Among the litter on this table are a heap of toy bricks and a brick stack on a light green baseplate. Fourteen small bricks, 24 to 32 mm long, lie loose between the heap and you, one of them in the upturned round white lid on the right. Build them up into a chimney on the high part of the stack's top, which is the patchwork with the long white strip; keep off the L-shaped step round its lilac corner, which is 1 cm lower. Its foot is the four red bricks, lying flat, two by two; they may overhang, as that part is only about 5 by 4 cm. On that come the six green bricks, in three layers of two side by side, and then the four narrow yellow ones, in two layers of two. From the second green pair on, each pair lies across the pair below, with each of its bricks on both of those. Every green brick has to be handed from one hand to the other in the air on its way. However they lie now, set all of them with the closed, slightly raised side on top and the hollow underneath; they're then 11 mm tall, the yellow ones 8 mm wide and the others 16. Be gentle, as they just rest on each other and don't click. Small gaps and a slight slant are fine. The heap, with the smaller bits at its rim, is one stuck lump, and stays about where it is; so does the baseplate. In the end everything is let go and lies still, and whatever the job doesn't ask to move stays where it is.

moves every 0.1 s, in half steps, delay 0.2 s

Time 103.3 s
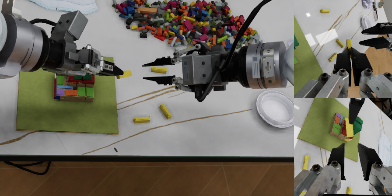C554 R538691397422555531489441580021e621629290 L528691394582549529557428461007e398645314

R512512518481554518524 L470494514532522504494
R509518521481554518517e517540462 L469496522534522505494
R509522521483554518505e512534471 L466498526536520503494
R509526523483554518500 L466502528536520503494
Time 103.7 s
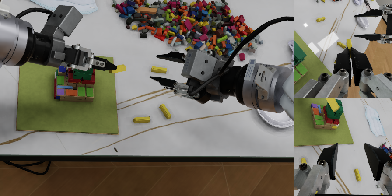C554 R543694402434552554531454583044e626635281 L523689395586544525549440437007e396643313

R509530523481554518500 L466504528534522503494
R509534525479554517500 L468506530534522503494
R509536525480554515500 L470508530536520503494
R506534527482554514500 L472512528536520503494
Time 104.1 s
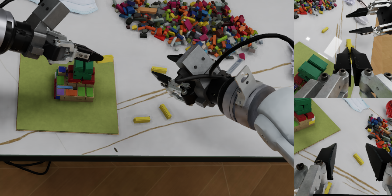C554 R547700409454553571569471566044e627638280 L517689399590539521537460416007e397643313

R507536525482554516500 L474514527534522505494
R505536525480554515500e473498561 L476516525532520504494
R507534525482554516500e468504568 L478514525530516502494
R501526522486546514500 L483516518522512501494
